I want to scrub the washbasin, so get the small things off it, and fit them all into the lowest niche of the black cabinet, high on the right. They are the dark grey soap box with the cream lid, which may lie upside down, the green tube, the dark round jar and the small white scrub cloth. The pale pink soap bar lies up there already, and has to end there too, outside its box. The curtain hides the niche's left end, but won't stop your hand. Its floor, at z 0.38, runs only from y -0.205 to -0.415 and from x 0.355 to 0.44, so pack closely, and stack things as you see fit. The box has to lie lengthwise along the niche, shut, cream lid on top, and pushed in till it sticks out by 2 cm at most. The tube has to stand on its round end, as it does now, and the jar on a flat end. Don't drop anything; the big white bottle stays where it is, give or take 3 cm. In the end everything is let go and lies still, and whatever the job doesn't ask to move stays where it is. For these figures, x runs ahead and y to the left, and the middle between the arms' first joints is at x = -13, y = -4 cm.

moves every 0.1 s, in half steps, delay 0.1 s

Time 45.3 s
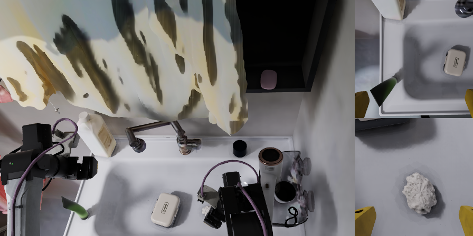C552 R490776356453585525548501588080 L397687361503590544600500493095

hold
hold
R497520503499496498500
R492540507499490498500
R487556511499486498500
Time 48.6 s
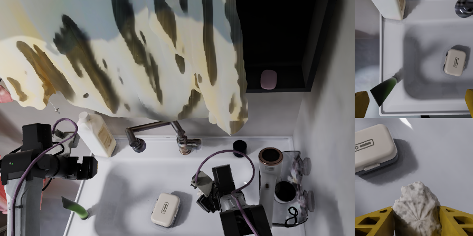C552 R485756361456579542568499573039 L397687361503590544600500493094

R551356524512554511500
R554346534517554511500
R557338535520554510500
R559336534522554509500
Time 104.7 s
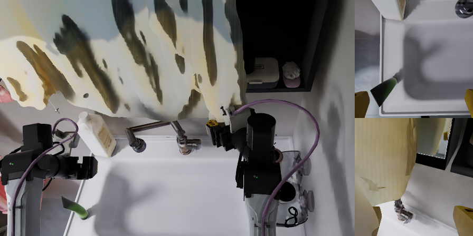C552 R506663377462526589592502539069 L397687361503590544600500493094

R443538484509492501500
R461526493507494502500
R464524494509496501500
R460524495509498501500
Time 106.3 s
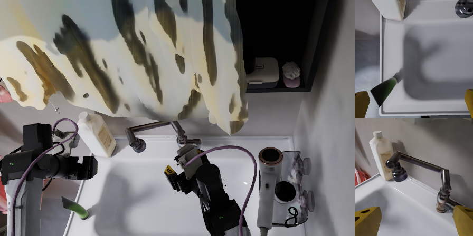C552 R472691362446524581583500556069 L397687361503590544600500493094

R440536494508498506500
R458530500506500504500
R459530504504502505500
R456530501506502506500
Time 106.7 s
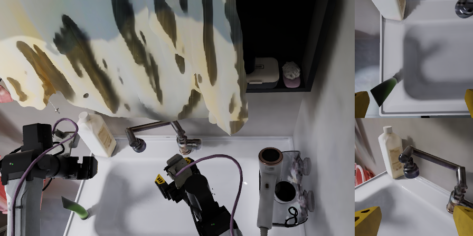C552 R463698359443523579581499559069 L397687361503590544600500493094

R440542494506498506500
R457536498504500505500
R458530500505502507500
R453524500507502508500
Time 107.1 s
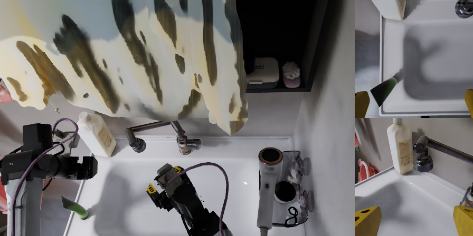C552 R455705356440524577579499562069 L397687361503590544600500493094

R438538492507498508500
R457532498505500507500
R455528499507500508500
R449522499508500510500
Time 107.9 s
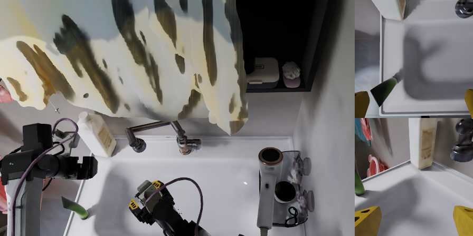C552 R437719351435523572574498567069 L397687361503590544600500493094

R428530494505496509500
R444518499505498509500
R441500506507498513500
R431494508508498516500
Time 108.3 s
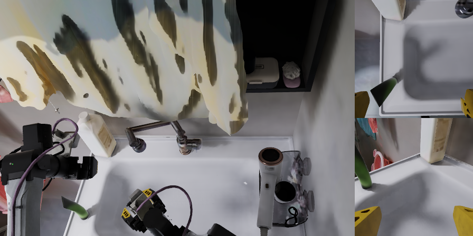C552 R429727347432524569571497570069 L397687361503590544600500493094

R414506503507496514500
R435510502506496511500
R437510501503496509500
R432508505504496511500
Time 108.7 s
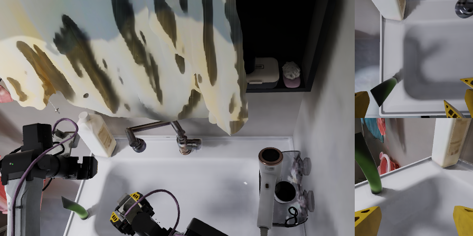C552 R418730346429522567568498573069 L397687361503590544600500493094

R412512504504494511500
R432514501503496509500
R435516502503496508500
R429514504503496508500
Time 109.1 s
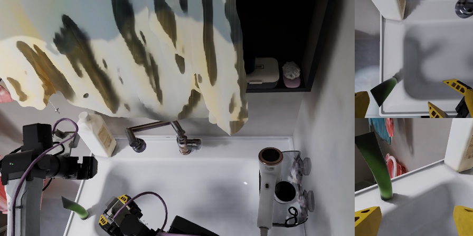C552 R407733345426520564565498576069 L397687361503590544600500493094

R417518504503494508500
R432518501502494506500
R445520500499496504500
R453518504499496504500
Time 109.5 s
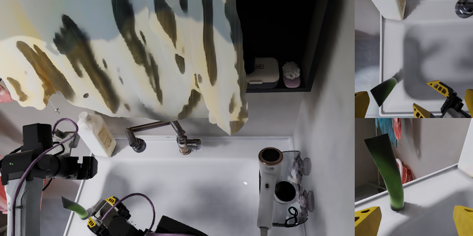C552 R397734345423517561562499578069 L397687361503590544600500493094

R451520505
R456526501498496501500
R462528501
R468530501497496499500
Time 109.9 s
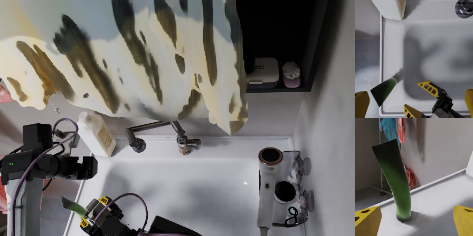C552 R390733345421515560561499580069 L397687361503590544600500493094

R473530501
R475532501
R475532501
R472530499497496497500
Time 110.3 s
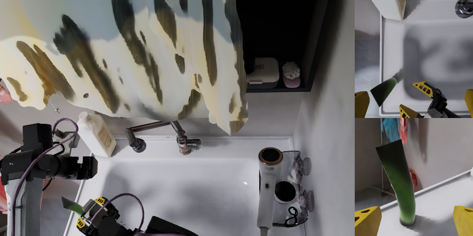C552 R387734345421514559560499580069 L397687361503590544600500493094

R479530501
R485530501
R490530501
R490530501
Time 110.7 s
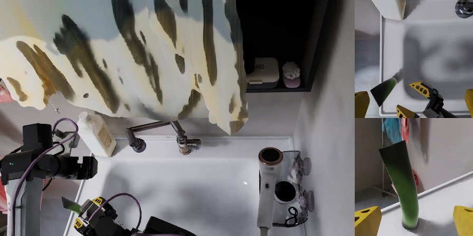C552 R385734345421514559559499580069 L397687361503590544600500493094

R492526501
R496514499
hold
R497494499
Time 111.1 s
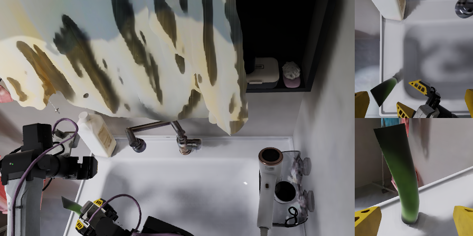C552 R384739345421517559559499581069 L397687361503590544600500493094

R498494501
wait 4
R474508509
R447516517
R434528528
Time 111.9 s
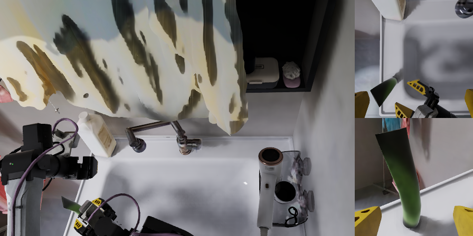C552 R382737346420515558559500581069 L397687361503590544600500493094

R439542530
R453542529497500492500
R463536528497500492500
R481524519498500494495
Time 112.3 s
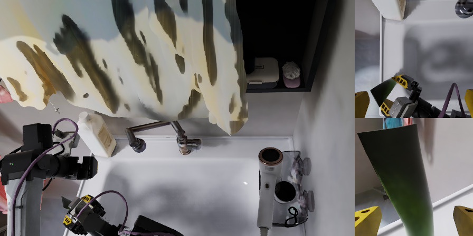C552 R371741350420513558558500581069 L397687361503590544600500493094

R495518515498502494495
R505518509498502494492
R505516509498502494492
R506516511498502494492
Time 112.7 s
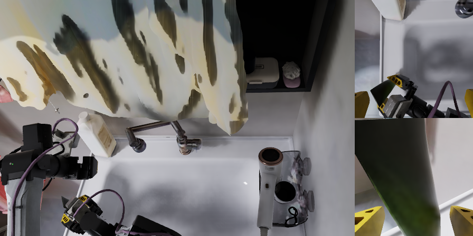C552 R368741351419514557558500582060 L397687361503590544600500493094

R505514509499502496492
R505512507499502496492
R505510507499502498492
R505506507499502498492
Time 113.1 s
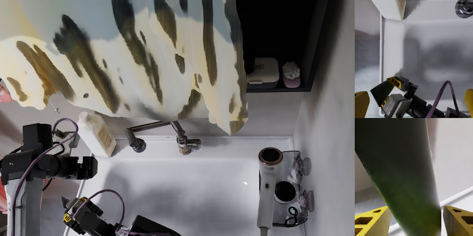C552 R368743351420516557558500582048 L397687361503590544600500493094

R504500505500500500492
R502498506500500500492
R501498502500500500492
R500498500500500500492
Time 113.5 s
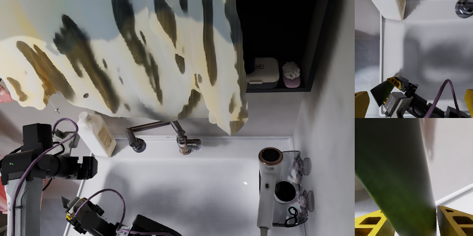C552 R369744352420516558559500581036 L397687361503590544600500493094

R499498496500500500492
R499496496500500500492
R499498496501500502492
R499498498500500500495
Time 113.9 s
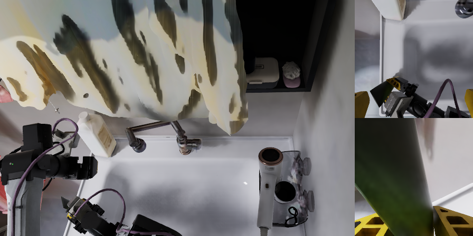C552 R369744352420517558559500581029 L397687361503590544600500493094

R499498498500500500495
R515462495501502502506
R531424491
R560416496501508502500
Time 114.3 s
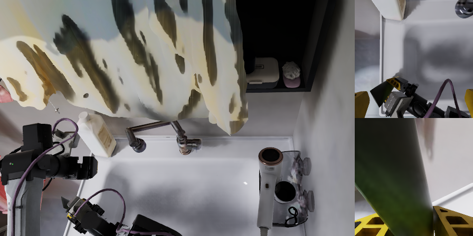C552 R370744352420517558559500581029 L397687361503590544600500493094

R577408500503510503500
R584404508505514509500
R565422515506514511500
R569430520507516513500
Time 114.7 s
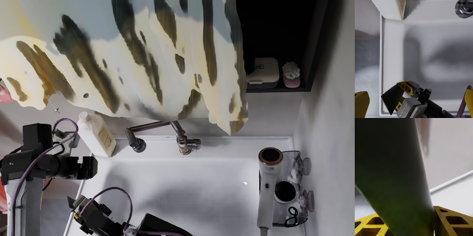C552 R380738350422522559560498580029 L397687361503590544600500493094

R576432517507518513500
R590428515507518513500
R569416516510516518500
R569406520512518521500
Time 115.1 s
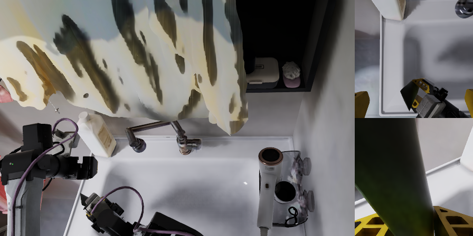C552 R392738351427526564565497576029 L397687361503590544600500493094

R574408518512518521500
R591414517510520518500
R570420518510516518500
R568414518511516519500
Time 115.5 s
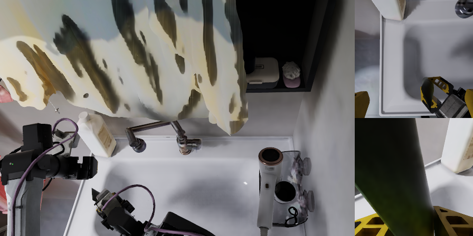C552 R403733353432524569570497571029 L397687361503590544600500493094

R574416516511516519500
R590416515510518516500
R571420515510516516500
R569418516510516516500
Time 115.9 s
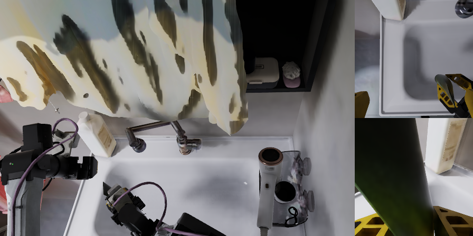C552 R413726355436522573575497566029 L397687361503590544600500493094

R572428511508516512500
R589434511505518509500
R572444511505516507500
R586430514505518507500
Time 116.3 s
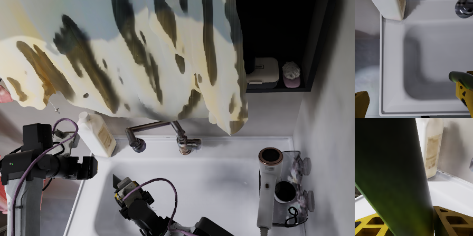C552 R423718357440518578579498561029 L397687361503590544600500493094

R601424515504520505500
R625412517504524505500
R630398520506526504500
R622400516503524503500
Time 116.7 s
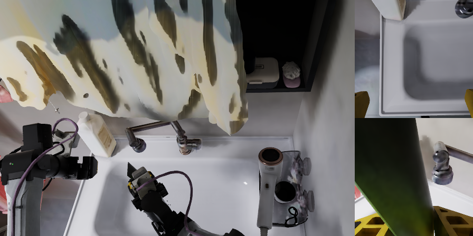C552 R439706360449515584585499552029 L397687361503590544600500493094

R617412513500522500500
R612412515499520498500
R608400517500518500500
R605390516503516501500
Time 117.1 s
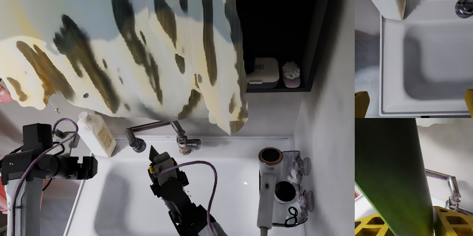C552 R458693365462515591592500539029 L397687361503590544600500493094

R604388512503516501500
R603392508502514499500
R600396507502514499500
R602396506504514499500
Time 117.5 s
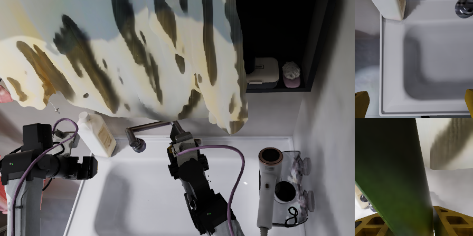C552 R477677369473514595596501527029 L397687361503590544600500493094

R599396505504514499500
R599392505504512499500
R598390506504512499500
R595398511503512497500
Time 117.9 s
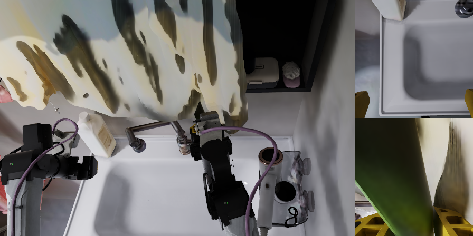C552 R495661373485513598599501515029 L397687361503590544600500493094

R592408514501512497500
R591416518499512496500
R595412522501512497500
R594412526501514497500
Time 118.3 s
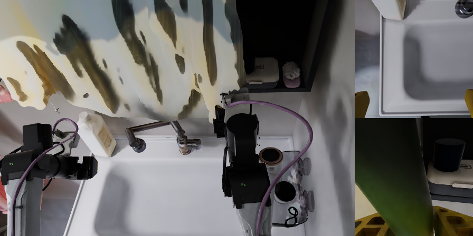C552 R513646378497513599600501503029 L397687361503590544600500493094

R593412529503514497500
R593416535503516497500
R595422540501516497500
R559448523501510497500
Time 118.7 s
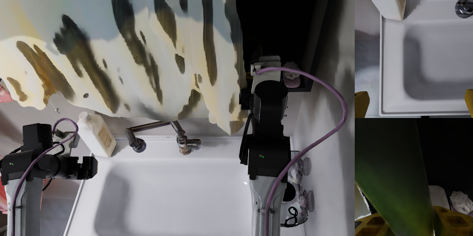C552 R531632385509512599600501491029 L397687361503590544600500493094

R525476504
R498496488
R490486484
R491480486505496496500
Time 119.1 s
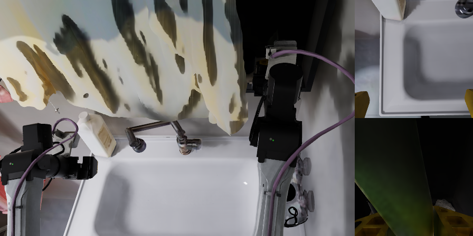C552 R538630389513515598599502486029 L397687361503590544600500493094

R491476486507498495500
R493474487507498495500
R493474487508498497500
R493476487508498497500
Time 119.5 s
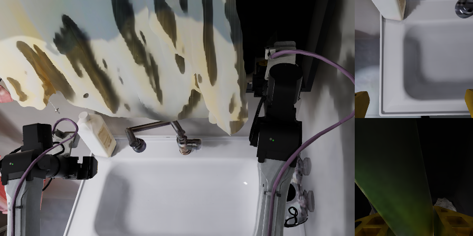C552 R538630389512516598599501487029 L397687361503590544600500493094

R496480489508500497500
R497484492
R499490498
R502500506
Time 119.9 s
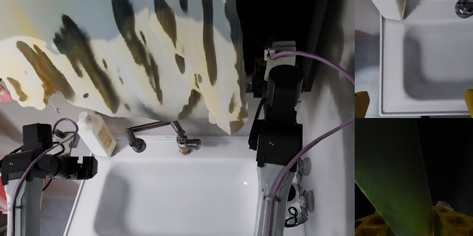C552 R537627386512512599599500488029 L397687361503590544600500493094

R501506510
R503508509
R503510508
R501512508
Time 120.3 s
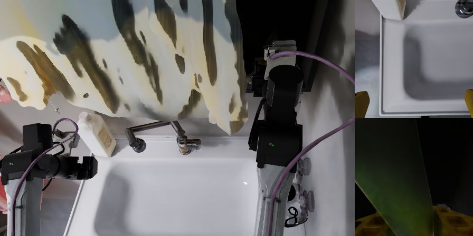C552 R537626386512511599599500488029 L397687361503590544600500493094

R501512508
R500510506
R501508504
R502508506
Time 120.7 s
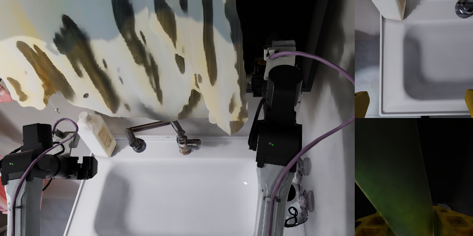C552 R537626387512511599599500488029 L397687361503590544600500493094

R501506504
R501502504
hold
R503504533
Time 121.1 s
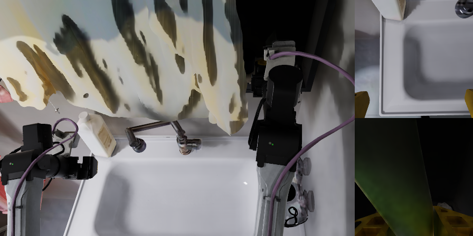C552 R537627387512512599599500488029 L397687361503590544600500493094

R506504559
R507500561
R508498563
R508490552503502501500
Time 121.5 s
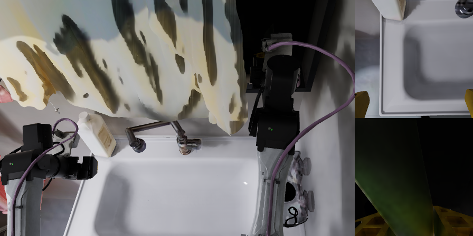C552 R538630397511514598599500489029 L397687361503590544600500493094

R505480545
R504492535
R504506528
R504512522
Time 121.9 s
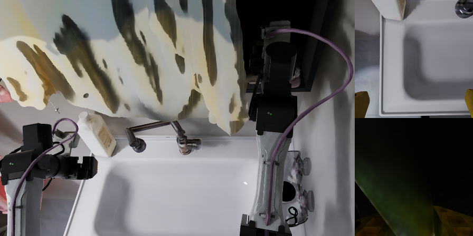C552 R539628406511510599599499489029 L397687361503590544600500493094

R503510514
R503512503
R501514496
R502516493
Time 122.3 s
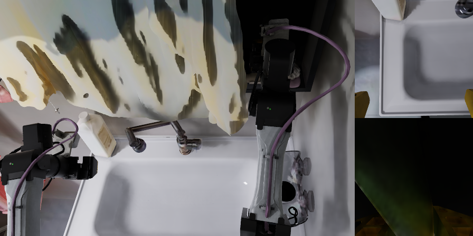C552 R539631409511512599599499489029 L397687361503590544600500493094

R500510487
R498504482
R498506482
R499506485497500503520
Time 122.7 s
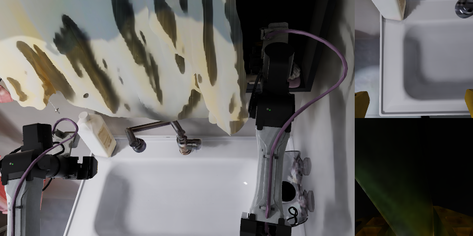C552 R539633410511511599599499489029 L397687361503590544600500493094

R499506485495500504520
R499506485495502504513
R499506485
R499506485
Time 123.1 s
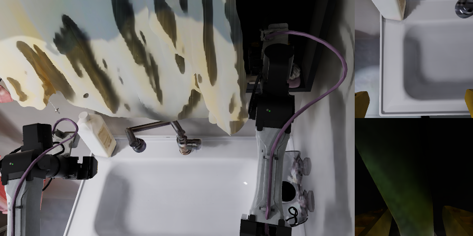C552 R539634410511510599599499489048 L397687361503590544600500493094

R499502485
R497500486
R499502490
R499506498
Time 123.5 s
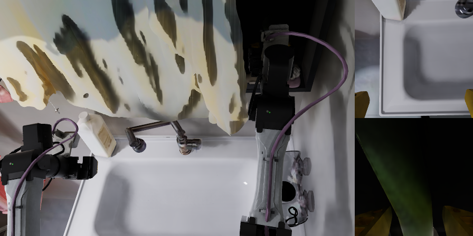C552 R539633408512511599599500488048 L397687361503590544600500493094

R501508502
R500510506
R500506506
R500504506
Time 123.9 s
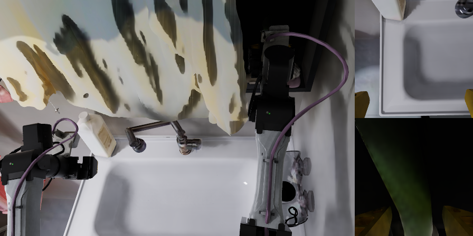C552 R539634407512512599599501488048 L397687361503590544600500493094

R502502506
R502502506
R502502506
R501502504
R501502504
R501502504
R501502504
R501502504
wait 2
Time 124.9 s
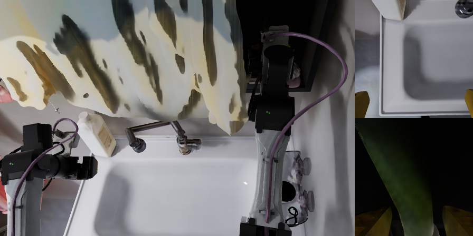C552 R539634408512513598599501488048 L397687361503590544600500493094

R500496500
R500496500
R497494473
R493492445
R490488419
R489474398
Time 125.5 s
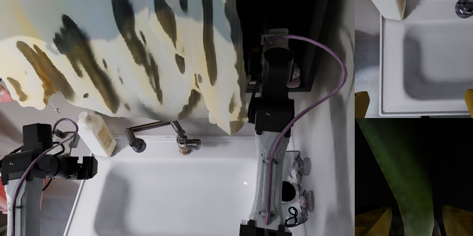C552 R539636406512515598599502488048 L397687361503590544600500493094

R492476393501498497518
R493488396497498497518
R496504406493498498510
R495520421489498500528
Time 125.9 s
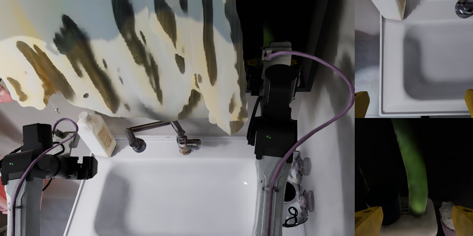C552 R537632391512513598599501487066 L397687361503590544600500493094

R496530436487498500528
R496530448487498500515
R497526455487498500500
R496520459489498500500
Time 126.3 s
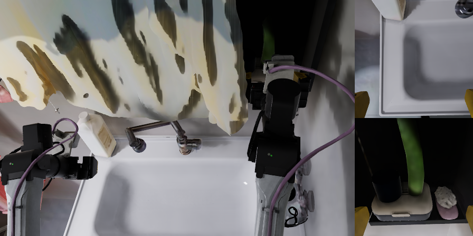C552 R536635382512517598599501487093 L397687361503590544600500493094

R497518461491498499500
R497518463491498499500
R498516465492498501500
R499514466494498500500
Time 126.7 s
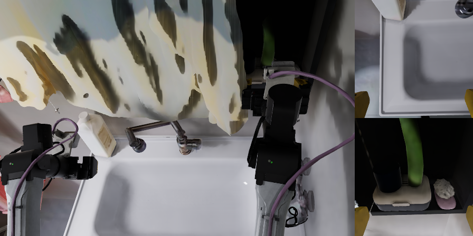C552 R536636379512520597599501487093 L397687361503590544600500493094

R497516467494498500500
R496514472494498500500
R496510478
R498508482
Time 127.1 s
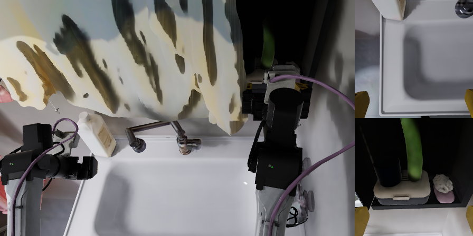C552 R536637376512521597599501487093 L397687361503590544600500493094

R498506484
R498504484
R498504484
R498502484
